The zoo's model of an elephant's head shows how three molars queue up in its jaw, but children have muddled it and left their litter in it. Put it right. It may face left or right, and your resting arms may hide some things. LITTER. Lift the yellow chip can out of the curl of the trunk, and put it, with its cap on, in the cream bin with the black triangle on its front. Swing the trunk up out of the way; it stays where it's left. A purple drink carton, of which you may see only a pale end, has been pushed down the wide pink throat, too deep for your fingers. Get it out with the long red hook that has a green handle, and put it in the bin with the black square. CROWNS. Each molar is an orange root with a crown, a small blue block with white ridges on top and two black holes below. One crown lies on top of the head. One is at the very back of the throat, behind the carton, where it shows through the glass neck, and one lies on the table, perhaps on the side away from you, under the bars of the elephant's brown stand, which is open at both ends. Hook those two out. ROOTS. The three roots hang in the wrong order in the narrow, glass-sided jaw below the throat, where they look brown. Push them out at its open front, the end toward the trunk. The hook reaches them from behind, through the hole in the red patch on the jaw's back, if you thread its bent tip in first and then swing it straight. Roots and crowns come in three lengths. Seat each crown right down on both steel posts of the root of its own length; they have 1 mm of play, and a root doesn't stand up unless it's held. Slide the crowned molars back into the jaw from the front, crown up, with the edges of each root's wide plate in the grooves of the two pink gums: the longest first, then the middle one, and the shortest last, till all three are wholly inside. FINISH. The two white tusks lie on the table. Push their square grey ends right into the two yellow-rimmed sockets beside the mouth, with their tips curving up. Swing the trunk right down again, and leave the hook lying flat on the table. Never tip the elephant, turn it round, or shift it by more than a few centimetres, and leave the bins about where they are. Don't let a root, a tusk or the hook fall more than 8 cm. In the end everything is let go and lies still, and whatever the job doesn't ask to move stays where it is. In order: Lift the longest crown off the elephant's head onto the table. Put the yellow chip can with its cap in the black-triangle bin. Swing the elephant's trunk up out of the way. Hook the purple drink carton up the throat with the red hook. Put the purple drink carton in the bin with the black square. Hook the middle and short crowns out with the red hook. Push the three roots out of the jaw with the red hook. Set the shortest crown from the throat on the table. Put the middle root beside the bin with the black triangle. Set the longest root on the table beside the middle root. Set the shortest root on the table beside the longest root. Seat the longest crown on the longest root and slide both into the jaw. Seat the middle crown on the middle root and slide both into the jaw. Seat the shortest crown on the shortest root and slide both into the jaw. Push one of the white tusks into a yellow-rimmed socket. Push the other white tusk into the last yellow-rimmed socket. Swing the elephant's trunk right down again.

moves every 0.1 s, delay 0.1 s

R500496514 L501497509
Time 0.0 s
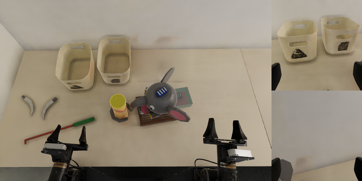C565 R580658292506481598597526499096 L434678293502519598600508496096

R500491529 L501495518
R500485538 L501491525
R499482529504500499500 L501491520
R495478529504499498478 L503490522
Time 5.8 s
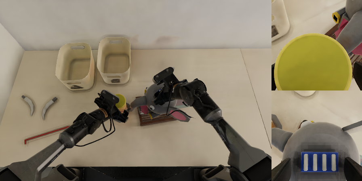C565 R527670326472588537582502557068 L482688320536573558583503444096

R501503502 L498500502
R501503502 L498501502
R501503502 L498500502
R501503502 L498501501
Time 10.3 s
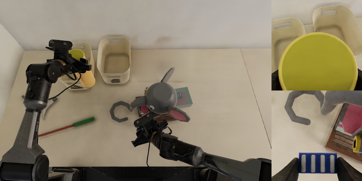C565 R506691293466583544583505555048 L441649353508574566599504484066

R490522494499499498500 L468491527502489499500
R492517495 L474492520502491499500
R493517496499500498500 L473493520502491499500
R492519496 L471493523502490499500
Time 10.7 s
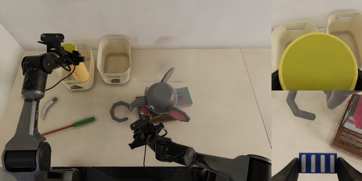C565 R503698291467584543583505556048 L432649361501574567600504494066

R491523495499500497500 L467493527502489499500
R494518496 L474493520502491500500
R494518497 L480507514501493500500
R493521497499501498500 L484519511502494500500
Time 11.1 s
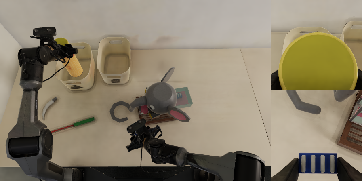C565 R501704290469585542583503556048 L422650368494574566600503504066

R492525496499501497500 L485527513502495499500
R494526496499501497500 L490533511503497499500
R495524497 L494535507503498500500
R495524498500501499500 L498535504503499500500
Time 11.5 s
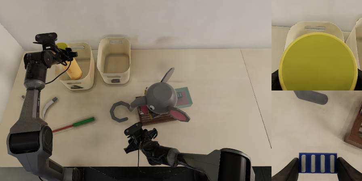C565 R498713288471587541583502555048 L418662371492576565600503509066

R498518499 L500523504504499500500
R499516500500501498500 L500521504504500500500
R500513500 L500520505504500500500
R500513500 L501520505504500500500
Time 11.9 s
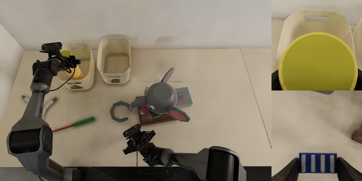C565 R497719287472587540584501554048 L418674371491576565599503509066

R500510500 L501518505504500500500
R500509501 L501512504504500500500
R501506501 L502506504504500500500
R501506501 L502503504503500499500
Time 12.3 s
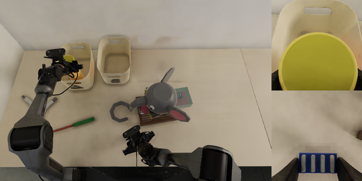C565 R496722287473587540584501555048 L417683370491575565599504510066

R502506501 L502501505503500499500
R502507501 L502501504503500499500
R502507502 L502502504503500500500
R502506502 L502502504
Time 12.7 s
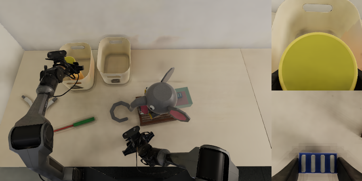C565 R496724287472587540584502555048 L417686371491575565599503510066

R502506502 L502502504
R502504502 L502499504
R503503502 L502499503
R503501502 L502499502
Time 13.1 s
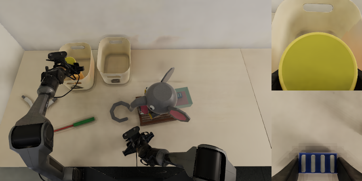C565 R496726287472587540583502555048 L417687371491574567599504510066

R503500502 L502499502
R502500502 L503499502
R502500502 L503499502
R502500502 L502499501
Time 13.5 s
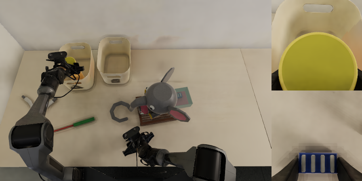C565 R496726287472587540583502555048 L417687371491574567599504510066

R502500502 L502499501
R502500502
R502500502
R502500502
R501500502
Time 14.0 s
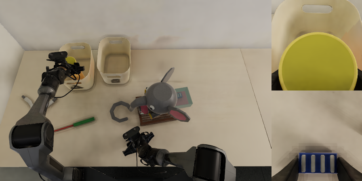C565 R496726287472587540584502555048 L418687372491573567599504509066

R501500501
hold
hold
hold
R500500500499500500520 L500499500500500499527
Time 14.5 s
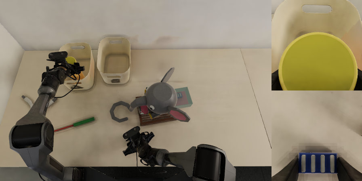C565 R496726287473587540584501555048 L418687372491573567599504509066

R500500500499500500520 L500499500500500499527
R500500499500500500510 L500500500500500500515
hold
hold
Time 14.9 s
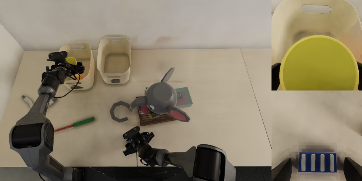C565 R497727287473588540584501555067 L418687372492573567599502510092

hold
R502481501500500500490 L500485488
R505462502500501500490 L501471476
R515456503500504502495 L505471469498500498460
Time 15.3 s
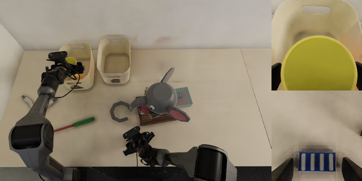C565 R497724287473588540584500555060 L418685370492573568600503509092

R523459505500508503500 L508479468496499496460
R529464507500511504500 L510490469494499495468
R523478506500509502500 L508496477495499496476
R526482504499509502500 L514504478494499493476
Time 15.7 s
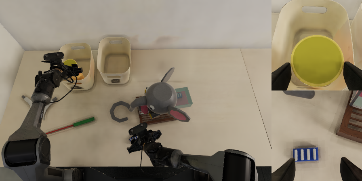C565 R504711288474587543588503548058 L420677362493574566600501509069

R530481503499510503500 L520511476492499489476
R537478503499511504500 L526515473491498487490
R527484503499508503500 L521514478492499489490
R528486501499508502500 L523517476490499489490
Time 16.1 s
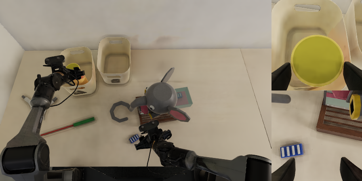C565 R514705289476586545592506538058 L425678357498577564599494510069

R532485499498509503500 L526521473488499487490
R539483499498512504500 L531526469485500485490
R529488499498509503500 L526525473486500487490
R529490497498509503500 L528529471484500487490
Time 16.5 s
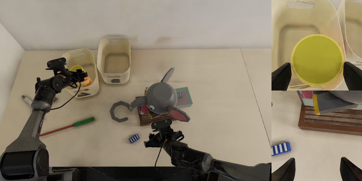C565 R524700289478586546596510528058 L430677353505578563598485511069

R533490496498509504500 L533533467482501485490
R540489495497511504500 L538537463479501483490
R529493496498508503500 L534537465480501485490
R529495494498509503500 L537541463478502484490
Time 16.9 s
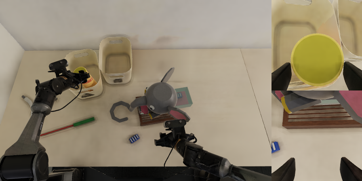C565 R535697288480586546598514516058 L435677351512578562596476512068

R534495493498510504500 L539545459475502483490
R540494492497512505500 L538549456473504484490
R528496494498508503500 L532550457474505487490
R514498496499504502500 L527551458474506491490
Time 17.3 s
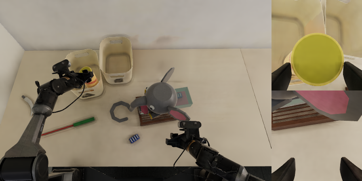C565 R547695285482587547598518504058 L442675350521576562592464513068

R518497497499506502500 L531556453471506489490
R515497498500506502500 L529556454471507490490
R510498498500503501500 L526556454472507491490
R502499499 L522556456472507494490
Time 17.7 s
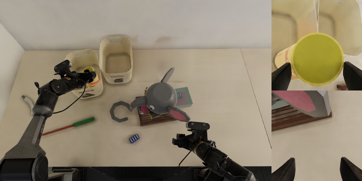C565 R552694284484587547598519498058 L445674349525575561590458513068

R499498500 L520556456473507495490
R499498500 L519556457473506495490
R499499500 L519556457473507495490
R499499500 L519556457473507495490
L519556457473507495490
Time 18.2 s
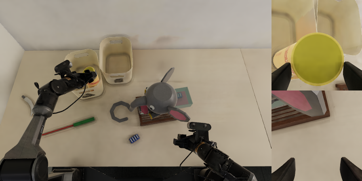C565 R553694284484587547598519497058 L445674349526575561590458513068

L519556457473507495490
L519556457473507495490
L519556457473506495490
L519556457473506495490
L519556457473506495490
R500500500 L500500500500500500490
hold
L502511496496501500490
L503512494495501499490
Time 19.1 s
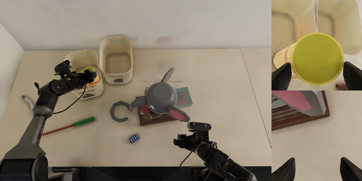C565 R553694284484587547598519497058 L445674349526574562590458513068

L503512494495501499490
L503512494495501499490
L503512494495501499490
L503511495495501499490
L503511495496501499490
L502509496496501500490
L502509496497501500490
L502508496497501499490
L502508496497501500490
L502508496497501500490
L501509498496501501490
L500509499495500503490
L500510500494500505490
L500510500494500506490
L500511500493501506490
L500511500493501505490
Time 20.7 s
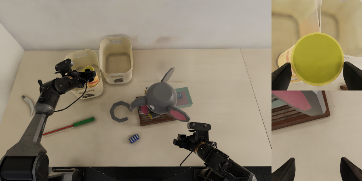C565 R553694284484587547598519497058 L444675350521577560592464514068

L500511499493501505490
L501511499493500505490
L501512499493500505490
L501512499493500505490
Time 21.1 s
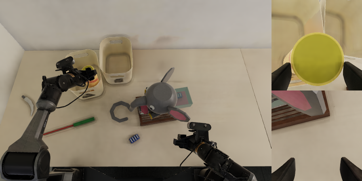C565 R553694284484587547598519497058 L443675352516580558594470515068

L501512499493500505490
L501513499492500505490
L501513499492500505490
L501514499492501506490
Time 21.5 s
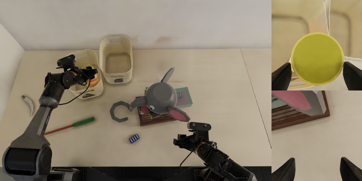C565 R553694284484587547598519497058 L442676353510582556596477517068

L502513497493501504490
L504512496494501502490
L504512495495501500490
L504512495495501500490
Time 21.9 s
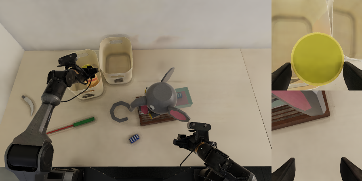C565 R553694284484587547598519497058 L442677354507584554597481517068

L503512495495501500490
L503512495495501500490
L503512495495501500490
L503512495495501500490
L503513495495501502490
L503514495495501505490
L503514496495501506490
L502515496495500507490
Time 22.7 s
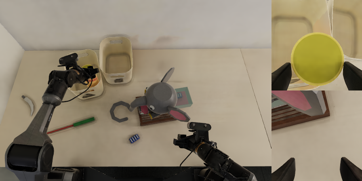C565 R553694284484587547598519497058 L442677354505584554597483517068

L501515496495500508490
L501516495494500508490
L500516495494500508490
L499517495494500508490
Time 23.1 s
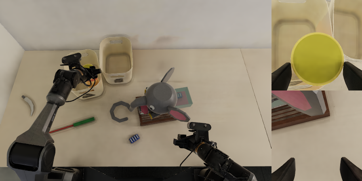C565 R553694284484587547598519497058 L443677355498583555598491517068

L499518495494500508490
L499519495493500508490
L499518495493500506490
L499518494493499503490
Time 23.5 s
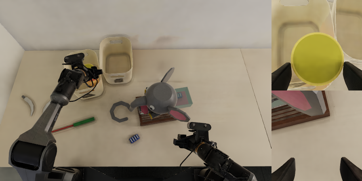C565 R553694284484587547598519497058 L443677355492583555599499516068

L500518494493499502490
L500518494493499501490
L500518494493500501490
L500518494494500501490
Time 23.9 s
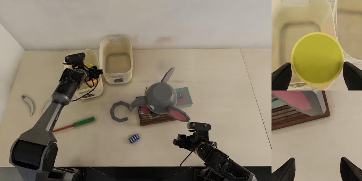C565 R553694284484587547598519497058 L443677355490583555599500517068

L500518494494500501490
L500518494493500501490
L500518494493500500490
L500518494494500501490
L500520494494500501490
L500522493493499500490
L500525493493500500490
L500526493494500500490
L500527493494500500490
L499529492493499501490
L498528491492499501490
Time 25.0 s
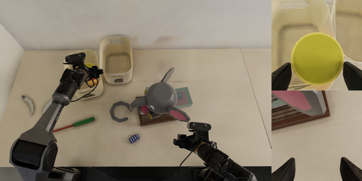C565 R553694284484587547598519497058 L443677356491582557599499516068

L498528489491499501490
L498528489491499501490
L498528489491499501490
L498528488490499501490
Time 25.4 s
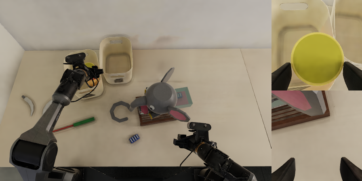C565 R553694284484587547598519497058 L443677357491581558599499516068

L498528488490499501490
L497528488490499501490
L498528488490499501490
L498528488490500501490
L498528488490499501490
L497530486490499501490
L496531484490499501490
L496533483490499501490
L495534481490499502490
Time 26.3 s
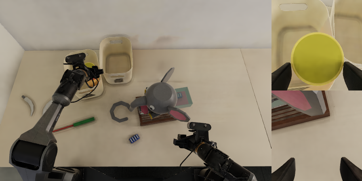C565 R553694284484587547598519497058 L444677357492580559599498516068

L494535481489499502490
L493536480488499502490
L494536480488498501490
L494535481488498502490
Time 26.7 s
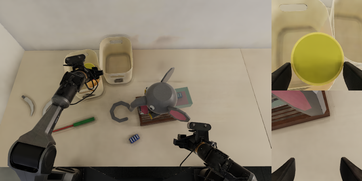C565 R553694284484587547598519497058 L443677356492579561599498515068

L495535482487498502490
L495535482487498502490
L495535482487498502490
L495535482487498502490
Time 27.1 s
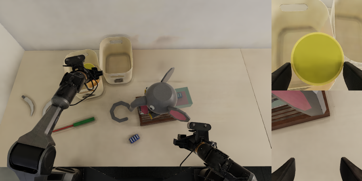C565 R553694284484587547598519497058 L443677356492579561599498515068

L495535482487499502490
L496535482487499501490
L496535483487499501490
L496535483487498501490
L497528486489499501490
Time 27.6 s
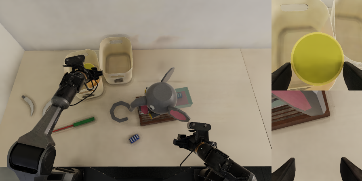C565 R553694284484587547598519497058 L443677356492579561599498515068

L499521489492499500490
L500515492494500500490
L502510495496501500490
L502510495496501500490
L501513494495500500490
L501513494495500499525
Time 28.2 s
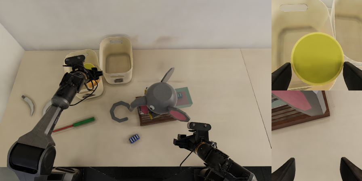C565 R553694284484587547598519497058 L443677356492579561599499515068

L501513494495500499525
L501512494495500499518
L502494503
L502484508506501499500
